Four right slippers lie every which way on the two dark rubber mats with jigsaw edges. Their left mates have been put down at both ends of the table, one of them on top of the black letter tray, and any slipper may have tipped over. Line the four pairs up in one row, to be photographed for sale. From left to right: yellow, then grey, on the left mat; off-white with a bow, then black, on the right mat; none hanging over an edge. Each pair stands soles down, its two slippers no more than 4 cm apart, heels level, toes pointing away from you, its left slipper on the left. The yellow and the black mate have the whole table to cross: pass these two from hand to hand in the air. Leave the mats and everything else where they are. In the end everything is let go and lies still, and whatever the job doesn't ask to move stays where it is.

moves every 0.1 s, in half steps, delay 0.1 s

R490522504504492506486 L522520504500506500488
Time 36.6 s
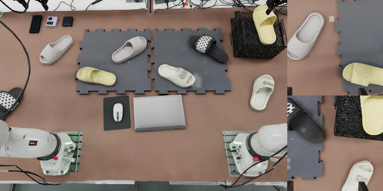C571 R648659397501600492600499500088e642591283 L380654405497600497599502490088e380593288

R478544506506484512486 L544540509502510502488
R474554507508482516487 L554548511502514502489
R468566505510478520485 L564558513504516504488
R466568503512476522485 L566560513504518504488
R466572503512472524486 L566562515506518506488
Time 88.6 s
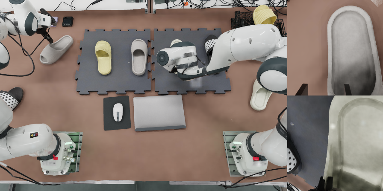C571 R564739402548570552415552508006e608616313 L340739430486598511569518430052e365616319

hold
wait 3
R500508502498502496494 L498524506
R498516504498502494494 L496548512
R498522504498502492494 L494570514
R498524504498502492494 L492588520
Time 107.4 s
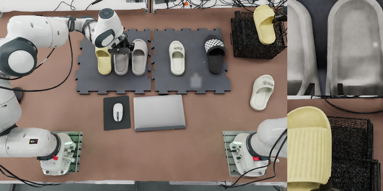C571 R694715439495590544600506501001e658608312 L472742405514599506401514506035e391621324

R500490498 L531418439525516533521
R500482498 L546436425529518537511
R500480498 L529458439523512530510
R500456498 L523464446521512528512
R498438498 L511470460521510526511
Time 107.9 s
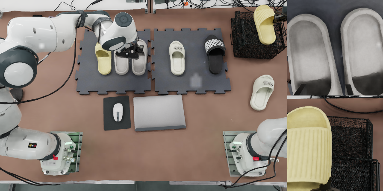C571 R695715439495590544600505501001e658608311 L483730396500598521402497517056e399613315

R496426498 L507472466521510526510
R490436498 L499476474516506520500
R486440496 L496474476512504518500
R484448496 L494474480512504516500
R484452496 L492474484512504516500
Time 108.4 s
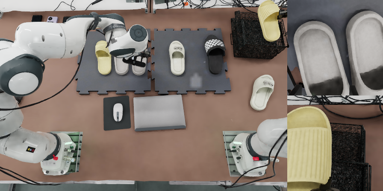C571 R696707440496589545600504500001e657605309 L489728391492595532404484522067e405611310

R486456498 L494474484512504516500
R486458498 L494476484510502514500
R486460496 L494476486510502514500
R486460496 L494474490510502512500
R486460496 L494474492510500512500
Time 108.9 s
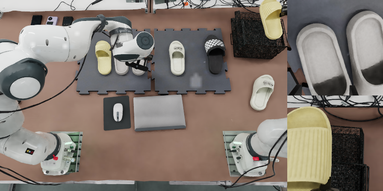C571 R696702440496589545600504500001e657604307 L492727388488592537406477525067e408611308

R486464496 L492476494508500510500
R486470496 L488478498506498508500
R486474496 L484480500504498508500
R484478496 L480480502504498506500
R486480498 L480482502502498506500
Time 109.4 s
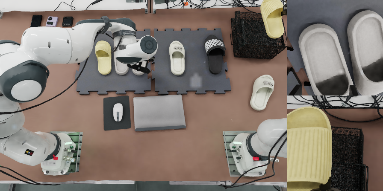C571 R696700439496590544600505500001e656603306 L493726386486591540407474525067e410611307

R490486500 L482482502502498506500
R496494500 L484484500502498506500
L490488498
R502504500 L496494496
R502504500 L498500496
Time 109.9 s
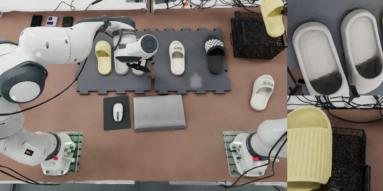C571 R694697439495590544600505501001e656603305 L491723387483589541407471524067e410610306

R500504502 L498504496
R500504502 L498506496
R500504502 L498506496
R500504502 L500506496
L500504496
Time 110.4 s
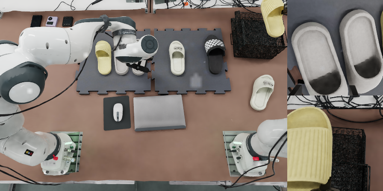C571 R694697439495590544600505501001e656603305 L491723387482589541407471524067e410610305

hold
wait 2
R470504495496498502498 L516494490506504504500
R440504487492496504498 L530488479512508510500
R422502482490494506498 L539484475516510514500
R410498476490494504499 L545476473522512518500
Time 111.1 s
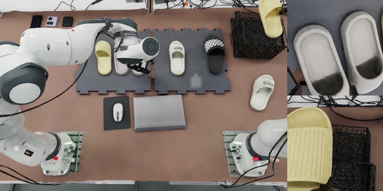C571 R690698439493591542600507502001e655603305 L492723384481589542409468526067e411610304

R409494470488494502499 L550470477526512521500
R407490462488496502499 L552468481528512523500
R425486462490498502499 L544476491524508516500
R425486460490498500499 L546480493524508516500
R425488458488496500499 L548484493524508516500
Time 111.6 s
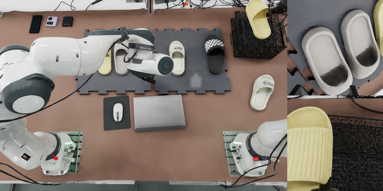C571 R673700437489593535599510505001e651601305 L500718376475580555416454529067e417610299

R415488458488496498499 L554486491526510519500
R429488465490498498499 L552494495522508514500
R427488465490498498499 L556496491522508514500
R423490462490498496499 L556496491524510516500
R417490460488498496499 L560492489526510519500
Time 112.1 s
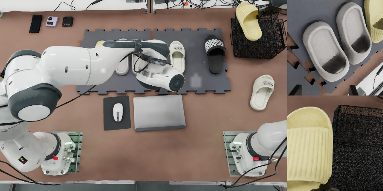C571 R658700433488595528599511506001e647600303 L506714371470569566424441528067e424612295

R431490467490498496499 L554496493522508514500
R429488467492498496499 L558494489522508514500
R427488467492498494499 L558492489524510514500
R419490462490500494499 L562490487526512519500
R433490467492500494499 L554494489522510514500
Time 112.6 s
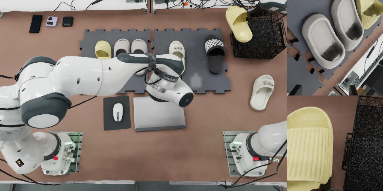C571 R643700430489597522599510506001e644599302 L514710365469557576433430525067e431616292

R431488467492500494499 L556494487522510516500
R429488467492500492499 L558492487522510518500
R421488464492500490499 L562490485524512520500
R435488471494498492499 L556494489520510518500
R431486473494498492499 L558494487520512520500
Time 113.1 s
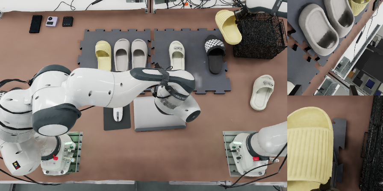C571 R628701426492598516600507506001e640599301 L521707359469543585442421519067e437620287

R431486473494500490499 L560492487520512522500
R423486474494502490499 L564488483524514524500
R434484481496500490499 L556492487520510520500
R430486483496500490499 L546498503518508518500
R430488485496500488499 L538504519516508516500
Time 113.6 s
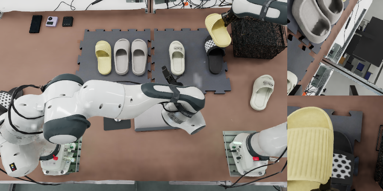C571 R613701421496599512600503506001e636598300 L529703354471530591453413514067e443626283

R422490484496502488499 L533504535516508518500
R434492491498502490499 L527506535514506514500
R430496495498502490499 L524508524510504510500
R426498497498502488499 L522508514506504508500
R418500496498502486499 L520506508506502506500
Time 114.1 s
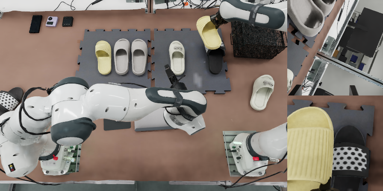C571 R599700417502600510600497504001e632599300 L531703357473522594459409509067e446630282

R430500501500500490499 L520504508506502506500
R426500501500500490499 L518504508506502506500
R424500498502502488499 L516508508
R416500498502504486499 L510510506
R428500501502502488499 L506506504
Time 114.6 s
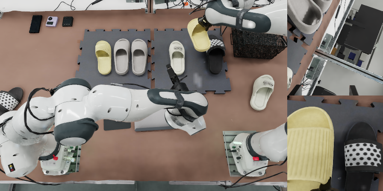C571 R585700414509599509600491503001e627601302 L533703357473519594461408508067e447632282

R424500500502502488499
R422500500504502488499 L500496500
R416500498504504486499 L498494498
R428498501504502488499 L498494498
R424498500506502488499 L496496498
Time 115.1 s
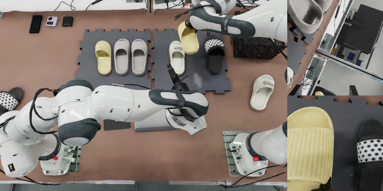C571 R570701411516598510599484501001e621604305 L534704358473519594461408507067e449634282

R420498500508502488499 L496496498
R412500498508504486499 L496496498
R426500499506502490499 L496496498
R422500496508502490499 L496496498
R424498494510504490499 L496496498
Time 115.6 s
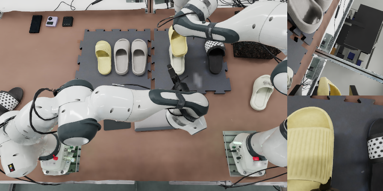C571 R555701407523596514597477499001e613608307 L534704358473519594461408507067e449634282

R426496493510504488499 L496498498
R428496493508504490499 L496498498
R450496499506502492499 L496500498
R470496495506502494499 L496500498
R488494492506500496499
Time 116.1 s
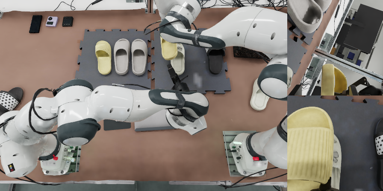C571 R543701404528595517596473496001e606612307 L534704358473519594461408507067e448634282

R498490484504500496499
R500490480504500496499
R502488476504500496499
R505486474504500496499
R507484470504500496499
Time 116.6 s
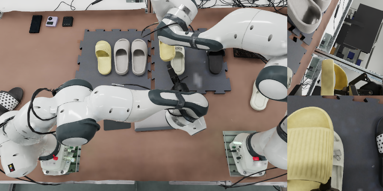C571 R540701402529594518596472494001e605613307 L534703357473519595462408507067e448633282

R509482470504500496499
R511482472504498496499
R510484478504498496499
R512486482504498496499
R512488486
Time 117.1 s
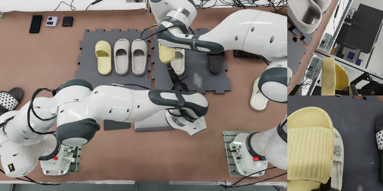C571 R540701399529594518596471494001e605611305 L534703357473519595462408507067e448633282

R510488490
R510488490
R508488490
R508490490
R506492492
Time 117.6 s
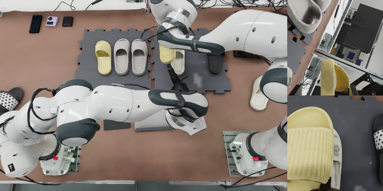C571 R541700398530593519595470494001e605610304 L534703357473519595462408507067e448633282

R504496496
hold
R498502504
R496504506
R496504506
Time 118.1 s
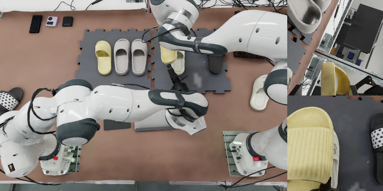C571 R542699397531593520595470494001e606609303 L534704358473519594462408507067e448633282

R496504506
R496504506
R496504506
R496504506
R498504504
R496504504
R496504502
R496504502
R496502502
hold
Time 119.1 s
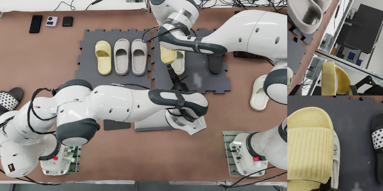C571 R542699397531593520595470494001e606609303 L534704357473519594462408508067e448633282

hold
R498498502
R498498502
hold
L500496506496502496500
L502492512494506494500
L495494528494506494500
L485498540
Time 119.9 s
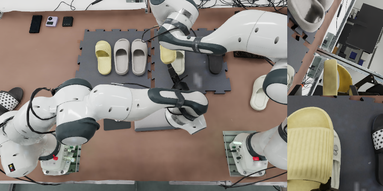C571 R541699397530593520595470494001e606609303 L535704359475521594460409509067e448633283

L479504546
L477510546
L481508540
L488504524
L492500518506504502500
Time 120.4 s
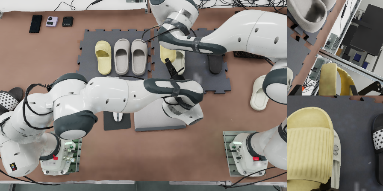C571 R541699397530593520595470494001e606609304 L532705367475525594458410512067e445631286

L496496516506504502500
L498496518506504502500
L498498520506504502500
L498498516506506502500
L502498508506506502488
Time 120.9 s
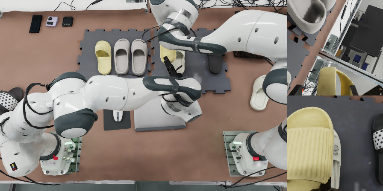C571 R541699397530593520595470494001e606609304 L531706370474525593458410512067e445631287

L506500500506506504488
L508498494506506504489
L508496492506506504500
L510496492506506502500
L508496492506506502500
L508496494506504502500
L506494494506504504500
L506494494506504504500
L506494496506504504500
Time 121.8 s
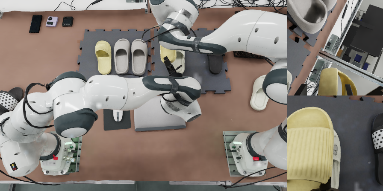C571 R541699397530593520595470494001e606609304 L531707370475525593458410513055e445631287

L504496498506504502500
hold
hold
L496498502
L496496502
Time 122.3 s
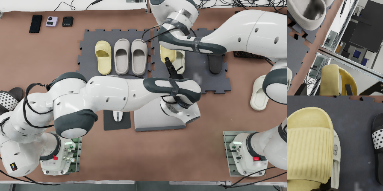C571 R541699397530593520595470494001e606609304 L532706370477523595459409512055e445631287

L496498502
L498498500
L498498500500498500460
L500500500500498500460
L500500500500500500460
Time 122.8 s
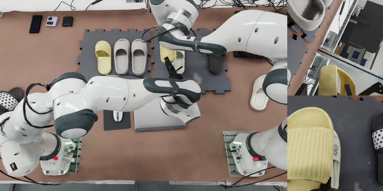C571 R541699397530593520595470494001e606609303 L531706370476522595459409511046e445631287

L502500500500500500462
L502500500500500500478
L502500500500500500487
L502500500500500500491
L502500500500500500491
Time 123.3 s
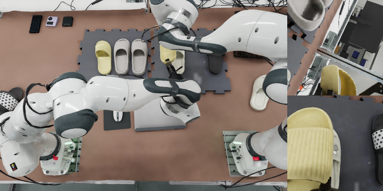C571 R541699397530593520595470494001e606609303 L531706370476522595459409511009e445631287

L502500500500500500491
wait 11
R502502500500500500525
R502502500500500500525
R502502500500500500524
R500498502500500500510
R496496502 L498504500
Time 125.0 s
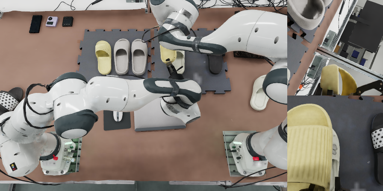C571 R542700397531593520595470494026e606609304 L532706370476522595459409510009e445631287

R494494502 L496504502
R492494500 L494504502
R494494502 L496504502
R494494502 L496506500
R494496500 L496504500
R494498500 L496504500
R488476494
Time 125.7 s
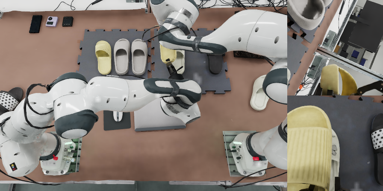C571 R542699397531593520595470494026e606609304 L532706370476522595459409510009e445631287

R482454490
R478430484
R474414477
R476414476
R509436464484502502500
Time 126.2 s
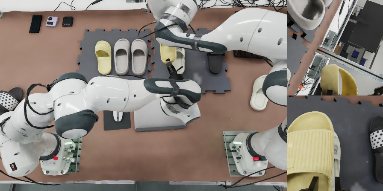C571 R538689396531593521595470493026e606609302 L532706370476522595459409510009e445631287

R541462455470504503500
R571494451460506507509 L470500503496500504491
R587514454458508511509 L442500507494500506491
R589524458460508513508 L422496508492502508491
R587530454464508515509 L406490508490502508491
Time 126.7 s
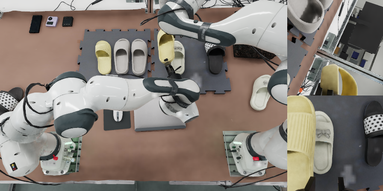C571 R545684390529596505596472496035e609607302 L528708371475522594461409511009e444630288

R585530446466508515509 L400484504488506506491
R581528442468508517508 L396482502486506506491
R563520447476506516500 L416482496488506502491
R563518449478506518509 L414484494488506502491
R565522449478508522509 L412486494488506504491
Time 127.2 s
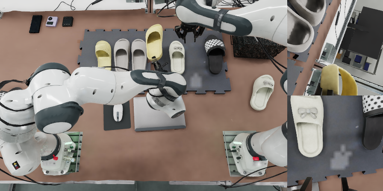C571 R559689385521597484598479496044e617603302 L512707375473525593467407515009e435619289

R571526449476510524509 L404490496488506504491
R561522459482508520500 L422490494490506502491
R563524461484510522500 L418488496488506504491
R563524459485512526500 L414486496488506504491
R569526453483514530500 L406486498488506506491
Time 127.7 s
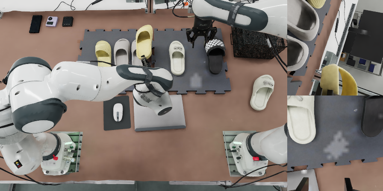C571 R570693379509595470599488494053e624600299 L497707376473529592471407520009e426610288

R559520459488512524500 L422484496490506504491
R563520459489514526500 L418482498488506506491
R559520457491516528500 L416480500488508506491
R565524455489516530500 L408480502488508508491
R555520461493514526500 L422480500490508506491
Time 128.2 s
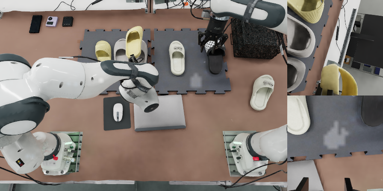C571 R582697374493592461599502487053e630597295 L482707378472533590474407526009e417603286

R557520461495516526500 L420478500490508508491
R557520459497518528500 L420478500490508508491
R563520455497520530500 L412478502490510508491
R553516463497518526500 L428478503492510506491
R555516463499520526500 L426476505492510508491
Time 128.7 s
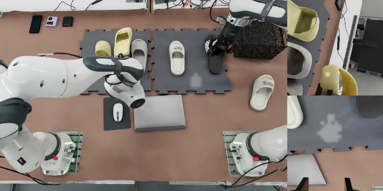C571 R594702369476588458596516478053e635594291 L466706379470537588478408531009e409598282

R555516463501522528500 L422474504492510508491
R559520461503524530500 L416474506490512508491
R549514465504520524500 L432474505492512506491
R553514465506522524500 L428472505492510506491
R551514465508524524500 L424472504494510508491
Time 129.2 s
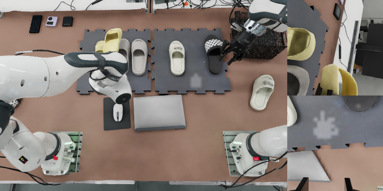C571 R605706364459582460590529468053e640592286 L451706381469541586482409537009e400593278

R557516463509526526500 L416474504492512508491
R547512467510522522500 L432476503494512506491
R549512467512524522500 L428474501492510506491
R551512469512526522500 L424472502492510508491
R557514467514528524500 L418472504492512508491
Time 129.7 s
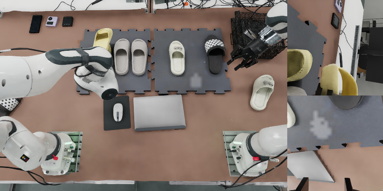C571 R616709359445577468581541459053e643591282 L436705383468543584487410541009e393591273

R547510471512524518500 L432474503494510506491
R547512471514526518500 L428476501494510506491
R547512473514528518500 L426476501492510506491
R553512469516532518500 L418476502492512508491
R545508475514528516500 L434476501492510506491
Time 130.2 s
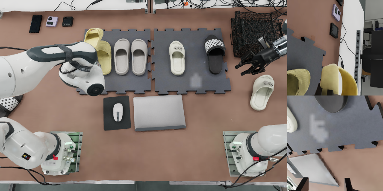C571 R626713354433571479570553452053e646590278 L421704385467546583492412546009e387589269

R547508473516528514500 L430480501494510506491
R549508475518530514500 L428484501494510506491
R555512473520532514500 L420490502492510508491
R542508477516528510500 L436492499492510506491
R551510473518532510500 L460516497494508504491
